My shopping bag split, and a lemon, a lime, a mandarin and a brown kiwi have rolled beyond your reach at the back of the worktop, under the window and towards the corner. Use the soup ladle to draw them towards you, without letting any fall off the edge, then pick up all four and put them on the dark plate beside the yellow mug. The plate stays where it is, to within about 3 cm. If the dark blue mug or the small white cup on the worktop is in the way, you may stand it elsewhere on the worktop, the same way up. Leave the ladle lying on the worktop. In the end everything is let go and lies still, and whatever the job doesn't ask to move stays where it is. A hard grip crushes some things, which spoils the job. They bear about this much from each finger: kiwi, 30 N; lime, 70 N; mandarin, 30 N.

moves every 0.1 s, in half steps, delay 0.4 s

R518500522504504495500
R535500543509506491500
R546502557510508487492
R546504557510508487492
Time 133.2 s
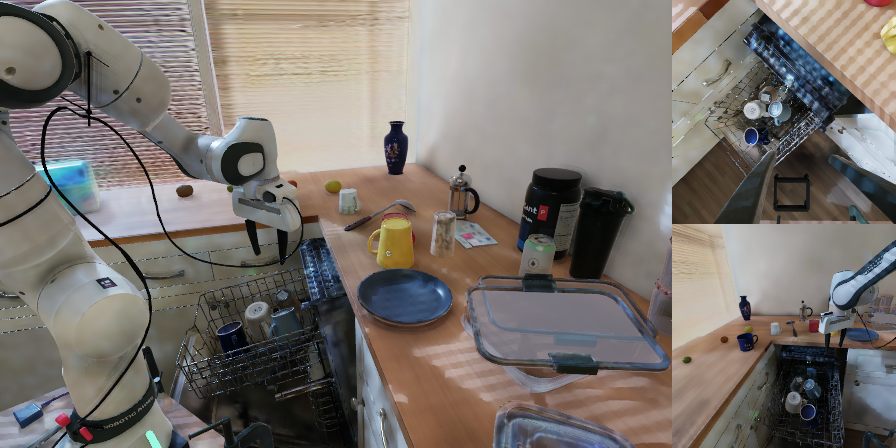C523 R450609460498600502582503443079e397489366

R544500556510508487500
R545500555510508487494
R546502557511508485494
R545502555510508487500
R545502555510508487494
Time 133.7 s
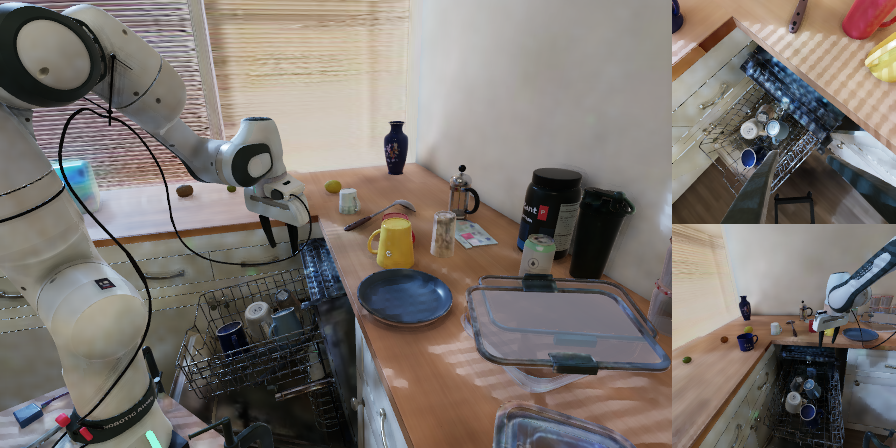C523 R458609470506599510579501439072e401490372

R546498557510508487494
R544500556510508487500
R544502556510508487494
R548502558511508485494
R546502557511508485500
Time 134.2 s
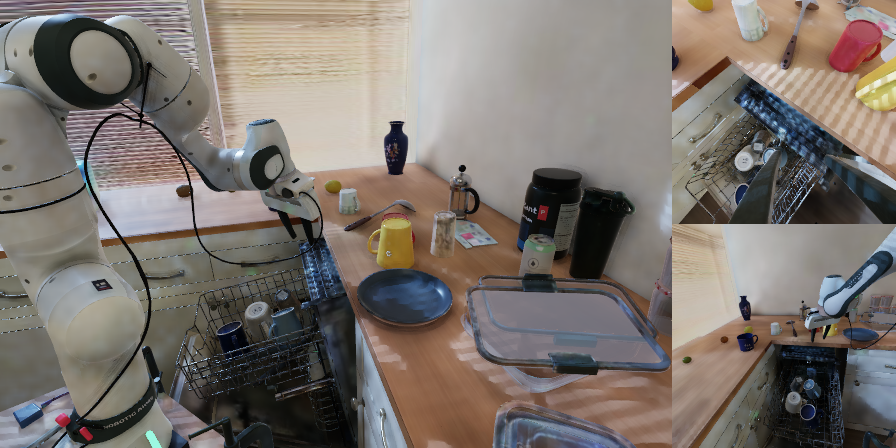C523 R470609485518597519574499433063e408491380

R545502555510510487495
R547500555510510487495
R546500557510508487500
R545502559511508485495
R546504557511508485495
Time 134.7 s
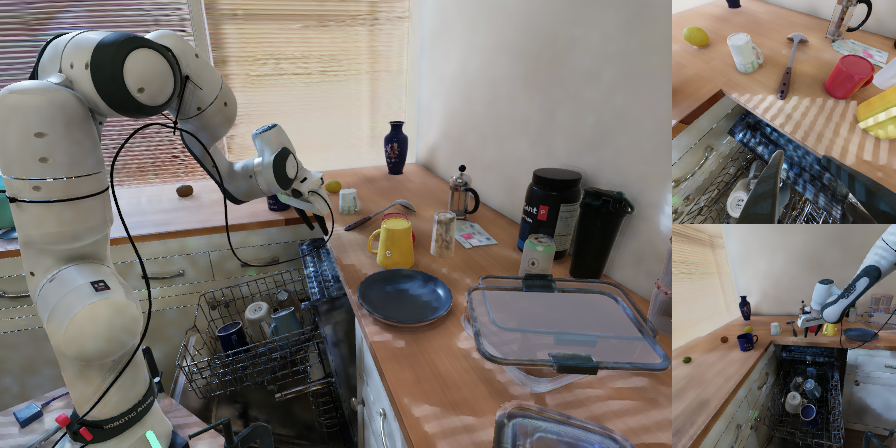C523 R482609500532591527568498427054e418495390

R546502557511508485500
R546504557510508487500
R546504557511508485500
R541506555510508487500
R528502535508504493500
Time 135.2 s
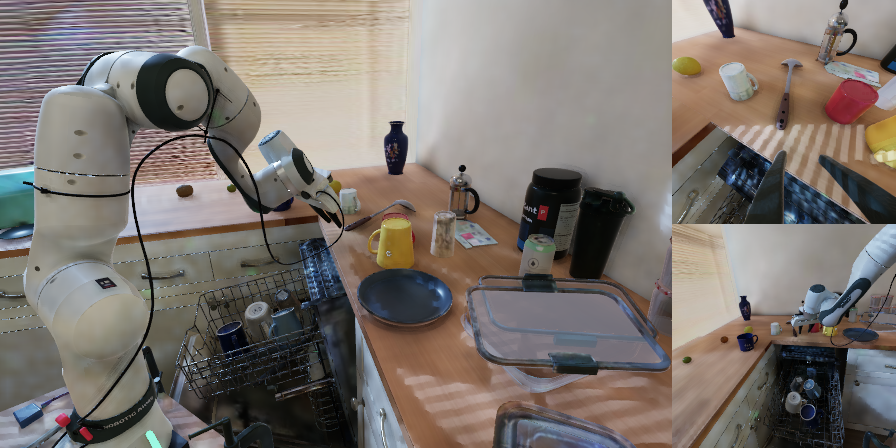C523 R494610515544583533562498422047e425502400

R522502528507502494500
R522500524505504494500
R520506527505504494500
R517506526505504494500
R514500518504502495500
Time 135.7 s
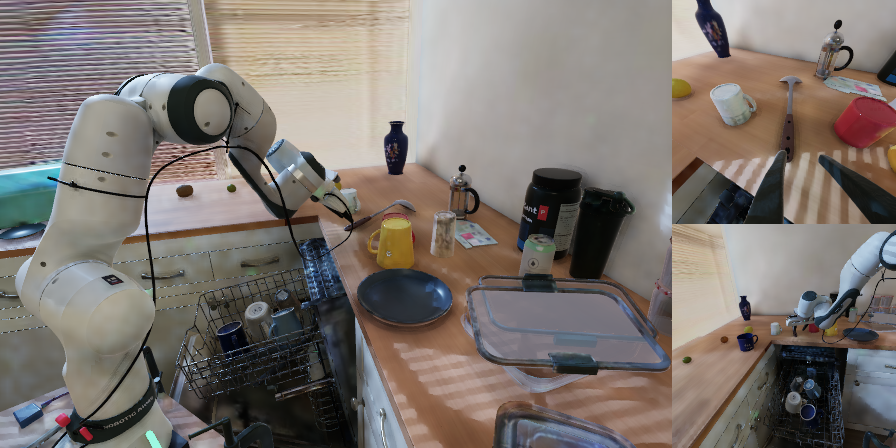C523 R503611526553577536557499418047e429509410

R511500514504502497500
R509502513504502497500
R511502514
R508502515502500496500
R509500513502502496500
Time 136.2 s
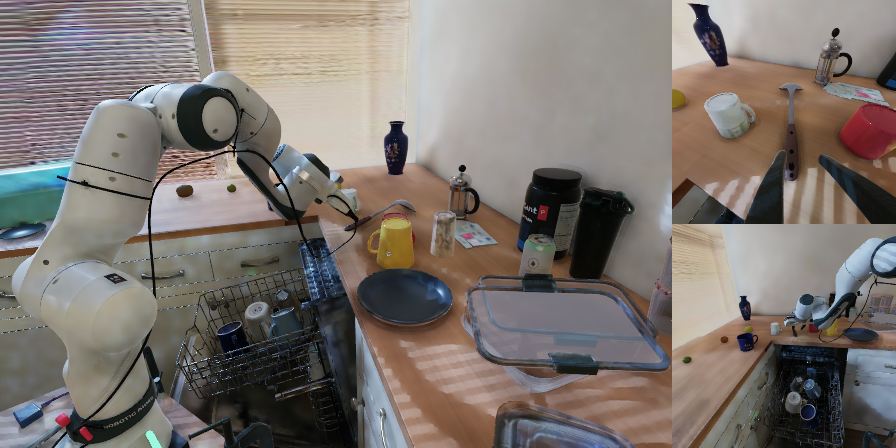C523 R508612532558572538555500416047e430513415

R506500507
R503500504
hold
hold
hold
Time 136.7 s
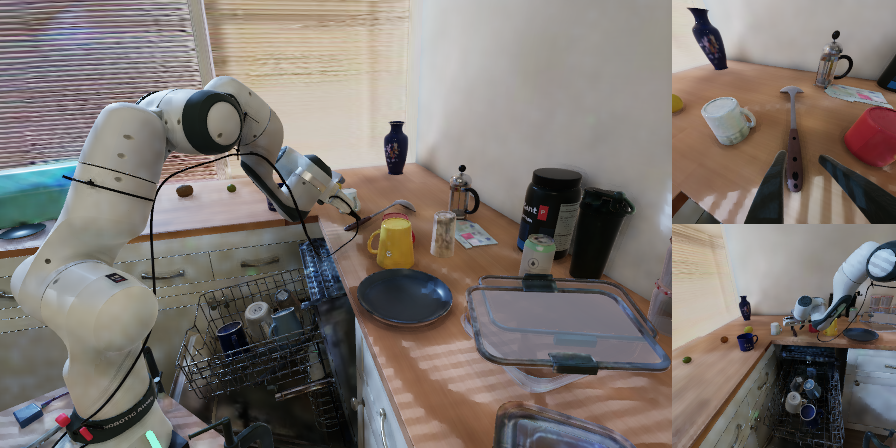C523 R510612534560570538553500416047e431515417

hold
R507510514504500495500
R516520527506502492500
R514530527505502494500
R508528515
R503520504
R502522501
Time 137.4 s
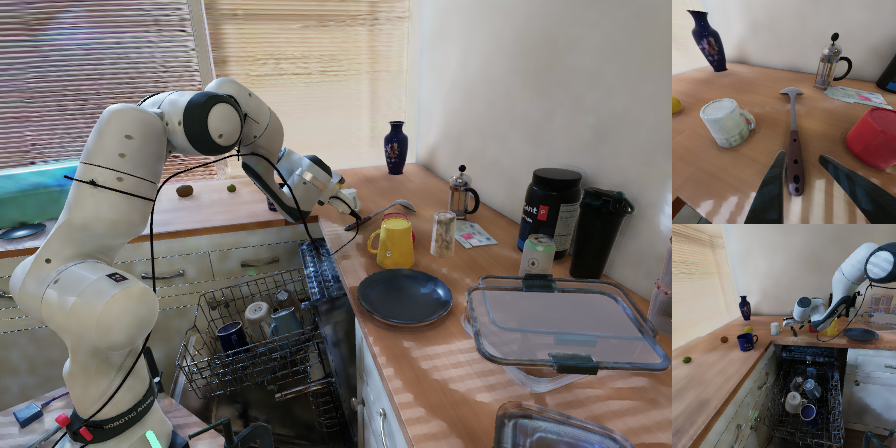C523 R510613535561569538553500415047e430516418

R501516503501500498481
R501506503501500498481
R499494502501500498464
R498498499500500500472
R499498497500500500483
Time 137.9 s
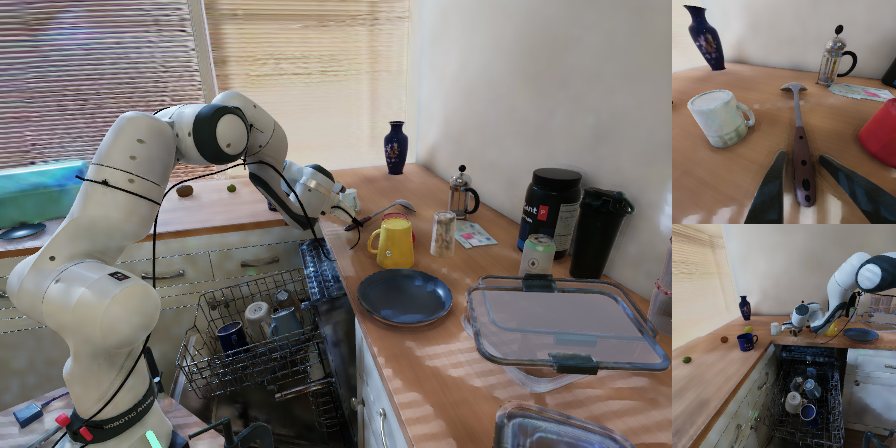C523 R512620538563567539552500415047e431522423

R499498497500500500483
R501476498500500500483
R500452500
R491426500500494500490
R480420500499490502490
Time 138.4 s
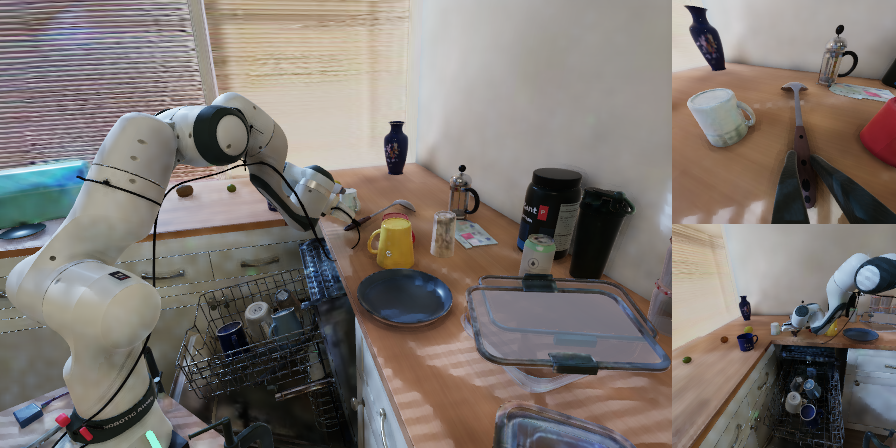C523 R512621539564566539552500415018e431523424

R472420498499484502490
R469420501499480502490
R480456500499488502490
R495490497
R499512502
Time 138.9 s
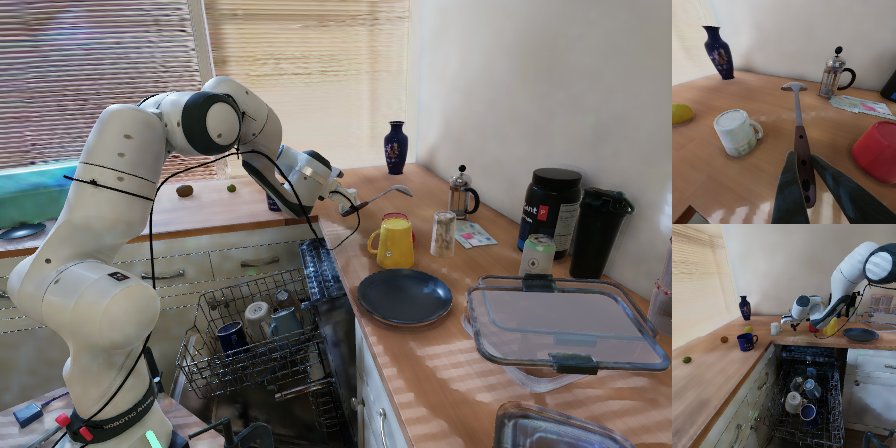C523 R510605539562566543557500418018e429516418

R500504504
R503494504
hold
hold
hold
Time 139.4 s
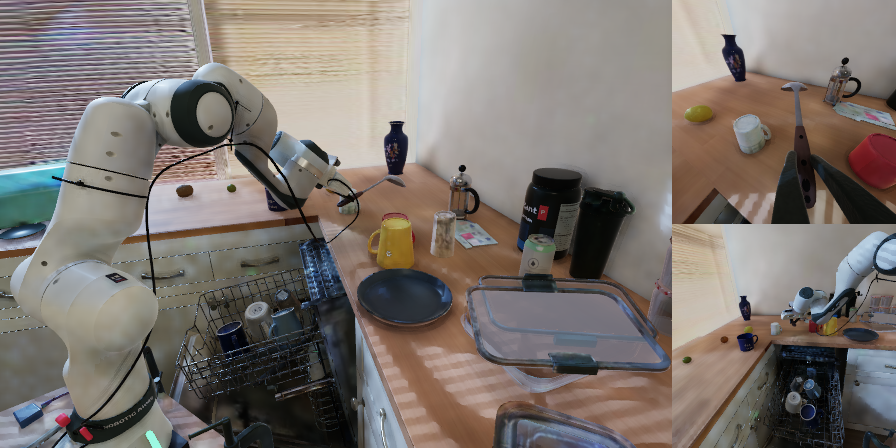C523 R506598539559567546562500422018e428511413

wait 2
R483498527497492501490
R464496552496482503490
R460496561496480505490
R466498553496482505490
R466494553495480502490
R462494557495480502490
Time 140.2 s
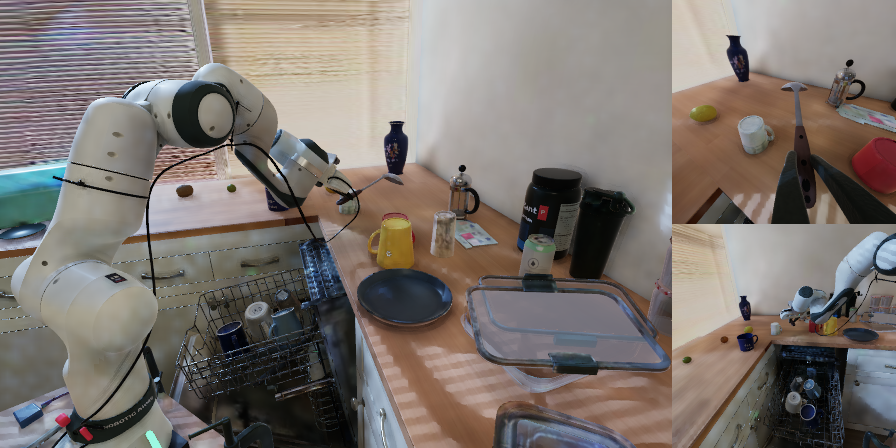C523 R506597541558567548564499423018e429511414

R461496559494482504490
R464496558494480504490
R462496557496480505490
R462496557496480505490
R462496557494480504490
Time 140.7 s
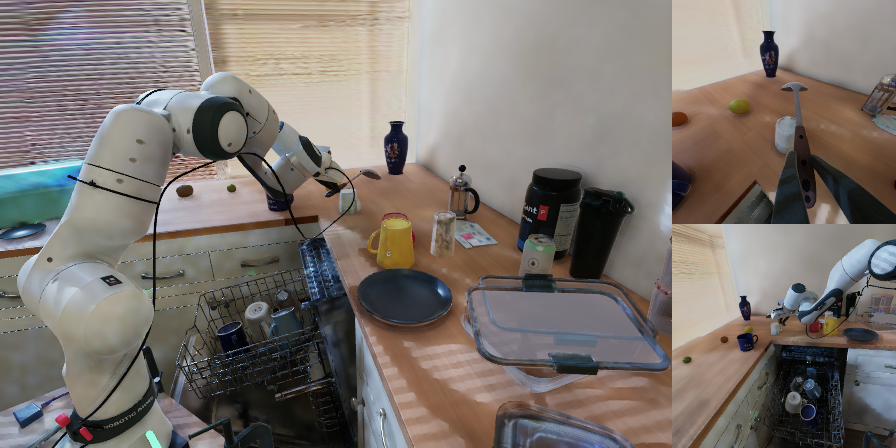C523 R494596557545570555579498438018e432517418

R464496554494482504490
R477498534496488503490
R483500527497490501490
R484500524497490501490
R477500529496492503490
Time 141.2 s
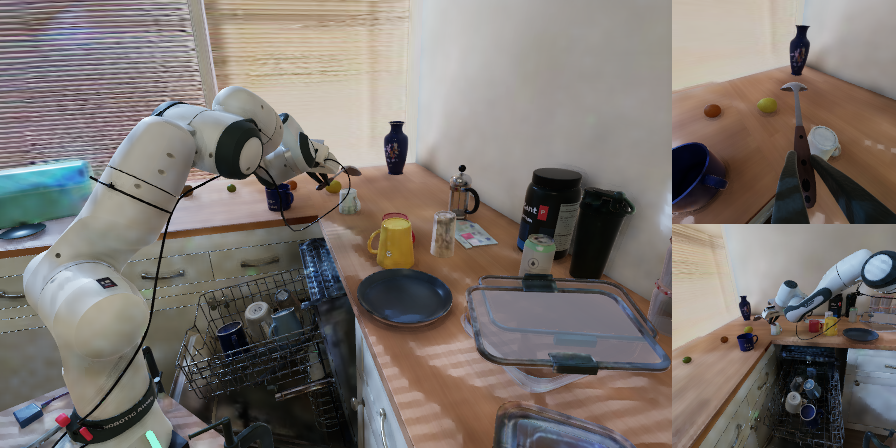C523 R483594572532574559589499454018e436525423

R483500523497494501490
R487498518497494501490
R489500515497494501490
R491500514
R491500514500496500490
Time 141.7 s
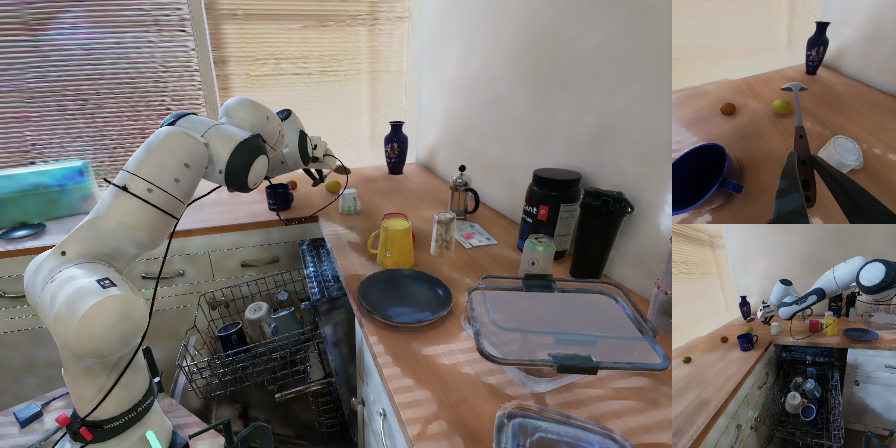C523 R479594579525576560593499462018e437531427

R487502514499494502490
R490502513
R495502506
R496500503
R496502500
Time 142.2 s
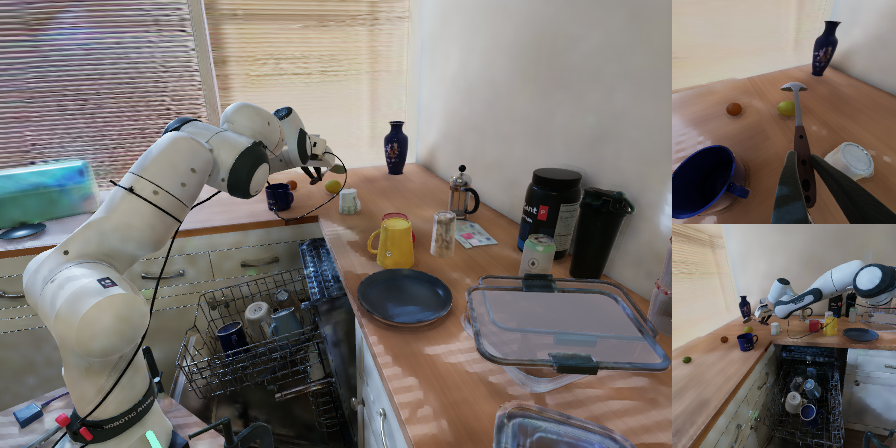C523 R476593583522577560594499466018e437534429

hold
hold
hold
hold
hold
hold
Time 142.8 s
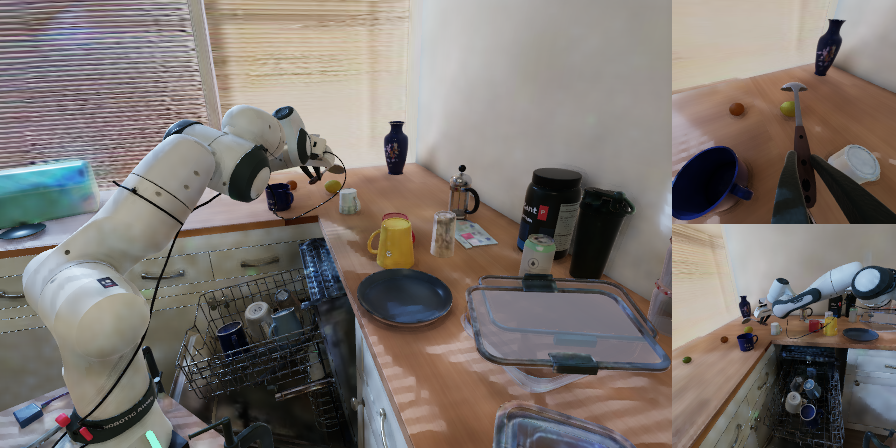C523 R475593584521577560595500467018e437536430

R499530502
R496560503499500497490
R495572506
R492554489
R490532469502500496490
R483514443
R476504433
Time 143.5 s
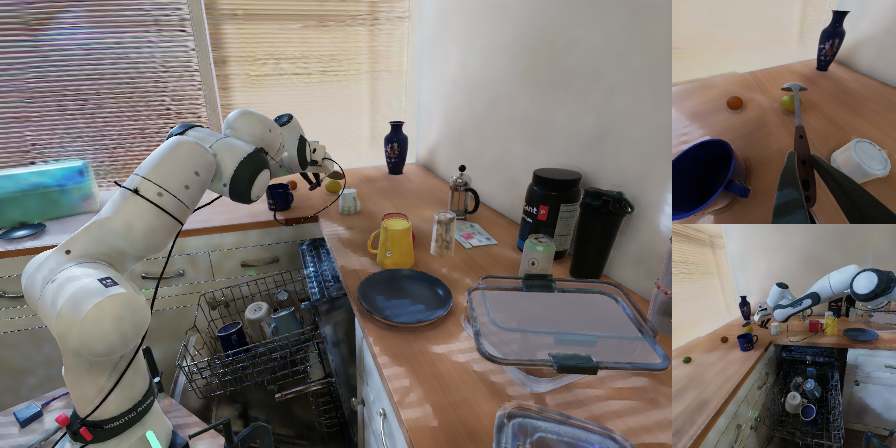C523 R475601584521578559595499468018e437537430

R476498429
R479498428
R476502429
R477502432
R477500432
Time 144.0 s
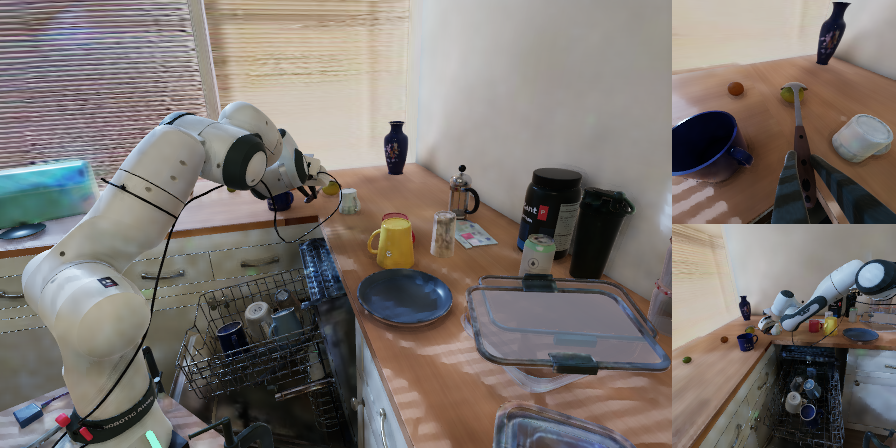C523 R471608573523577560595497468018e436529426

R477498432
R477500432
R475500431
R475500431
R479498446
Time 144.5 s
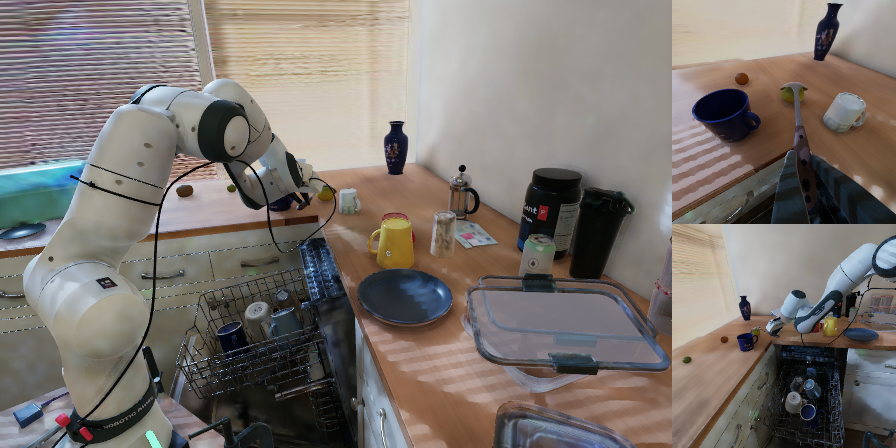C523 R466608558523577560595497468018e432516417

R485498462
R489500473
R490494473
R492484474
R495448491
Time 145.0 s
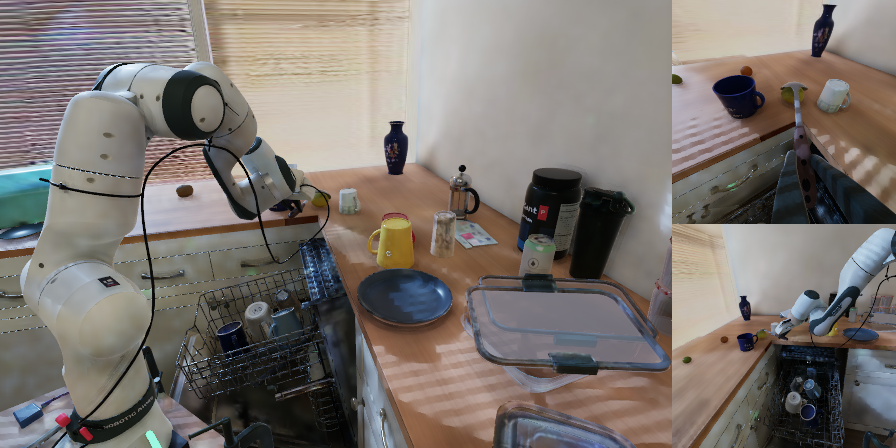C523 R460607540523577560595497467018e426505407

R499422506
R492414527499500502490
R478430538501502503490
R465464554503502504490
R467484560505504503490
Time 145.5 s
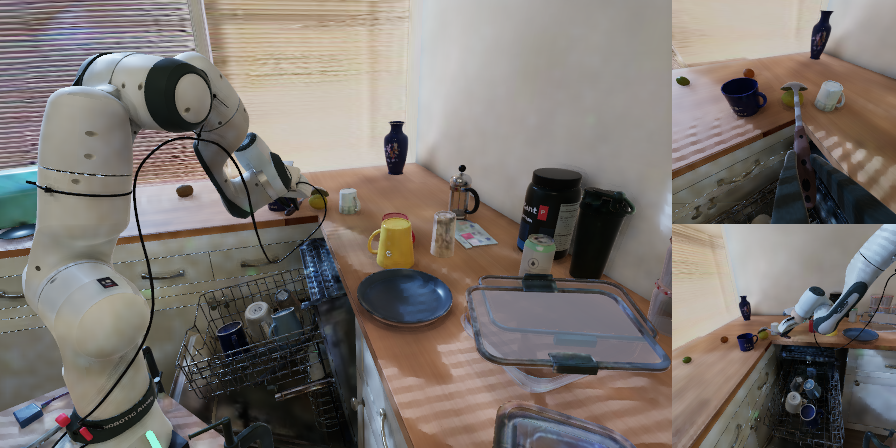C523 R459601535523576561594498467018e423501402

R463502564505506503490
R465500565505506503490
R466496562504506500490
R466498562504506500490
R466502562505508503490
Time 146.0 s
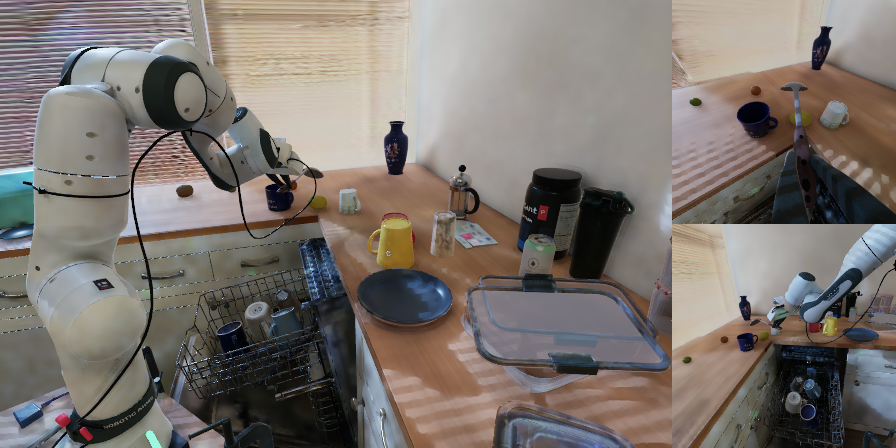C523 R452588547523575562594501465018e421501402

R466500563505506503490
R466498563504506500490
R464500563504506500490
R464500563505506503490
R467500564505506503490
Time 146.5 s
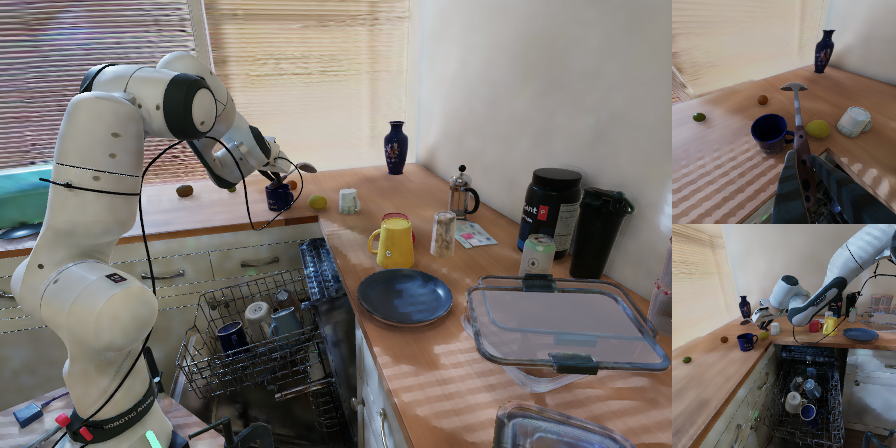C523 R442588562525573564591505459018e419507413

R467500564506506501490
R464500563506506501490
R464504563504506502490
R468506562504506502490
R466508563505506503490
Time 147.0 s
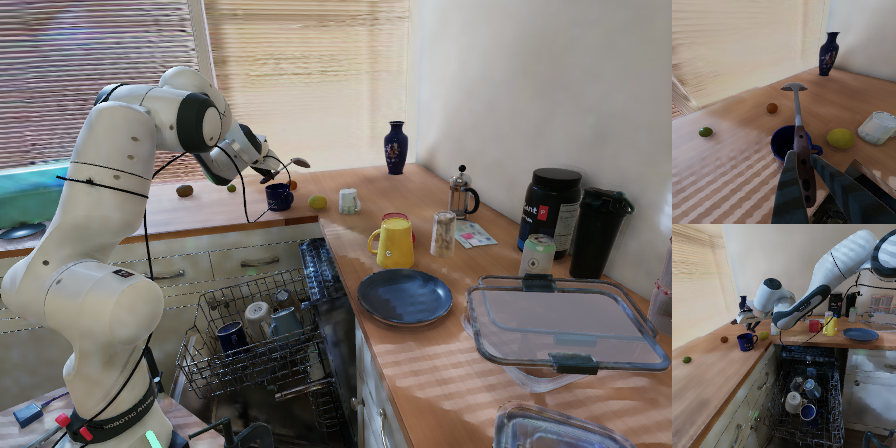C523 R433588576526571566589508455018e417514422

R465524559506506501490
R473534553504506500490
R475536548504506502490
R487520532
R495520520
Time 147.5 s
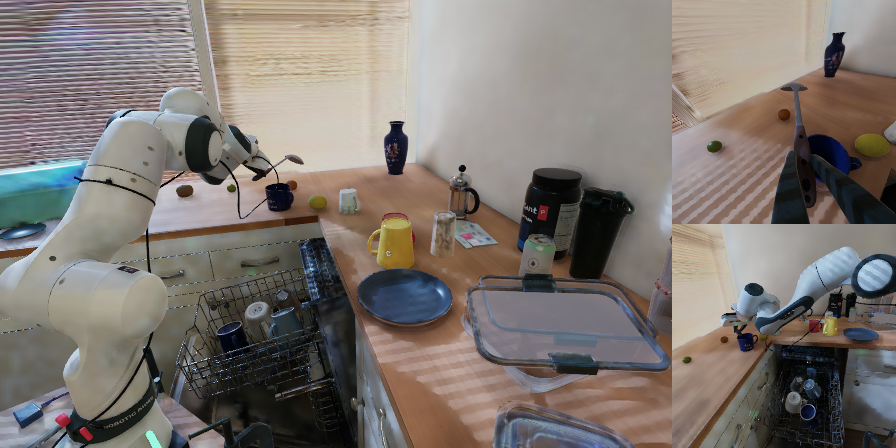C523 R422590593529568567586513451018e411527434

R497526512
R492534512502500501490
R492524512
R498514510
R498512508
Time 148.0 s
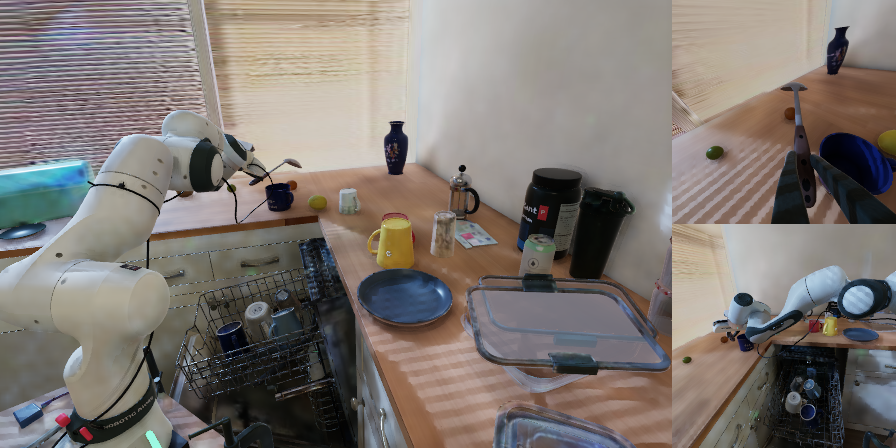C523 R418596601530567568584514448018e408539441

R497516507
R497514507501502498490
R498512508
R497512505
R500508504
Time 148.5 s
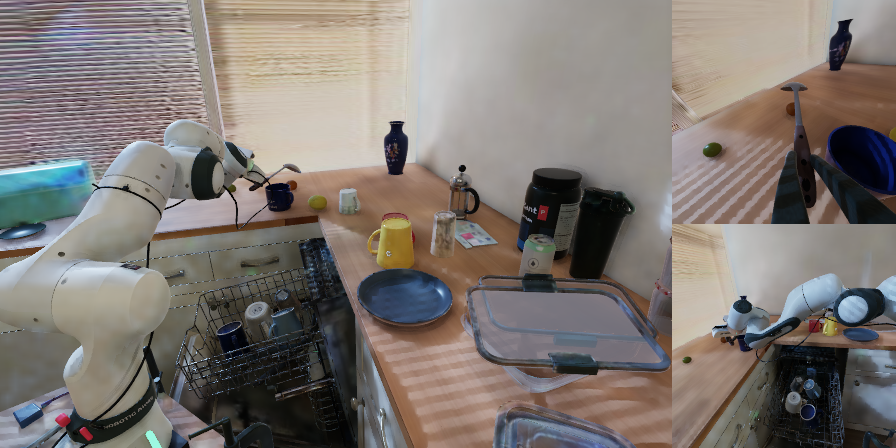C523 R416603603530567568584515448018e407545444

hold
hold
hold
hold
hold
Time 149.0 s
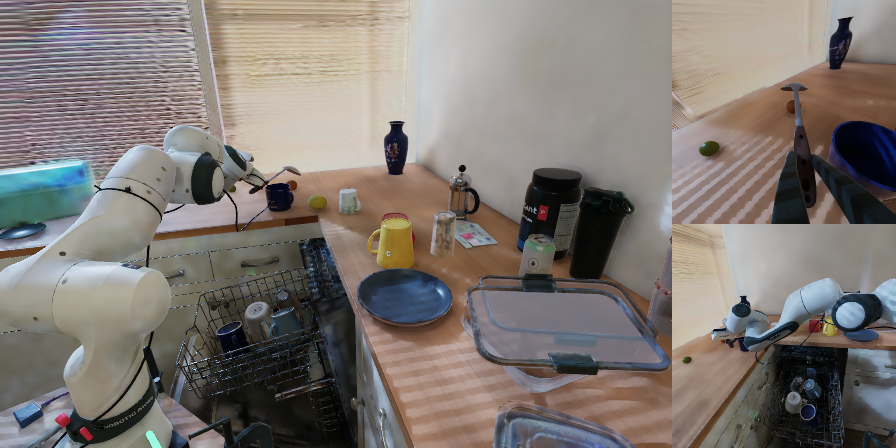C523 R416605604531566568584515447018e406548445

hold
hold
hold
R498526499499500502490
R498554499498500504490
